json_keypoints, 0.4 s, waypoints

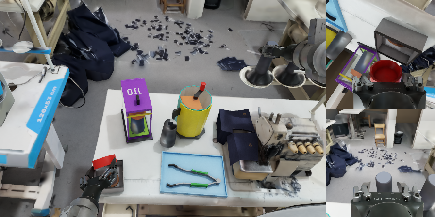R 660 -242 363, 83 1 -56, 1 -100 0, 66. L 386 311 95, 90 -15 -41, -7 88 -46, 76. Camera 10 200 854, 62 -10 -78, -6 -99 8
{"right": {"points": [560.4, -242.9, 430.6, 659.5, -199.5, 363.3, 660.2, -285.0, 363.5]}, "left": {"points": [278.6, 328.7, 144.4, 383.1, 353.7, 72.5, 389.7, 268.6, 117.0]}}

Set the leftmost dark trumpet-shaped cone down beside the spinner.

{"right": {"points": [560.2, -243.1, 431.0, 659.5, -228.1, 363.9, 659.8, -257.2, 364.0]}, "left": {"points": [288.2, 299.8, 159.5, 385.0, 299.2, 83.5, 402.1, 267.9, 125.6]}}
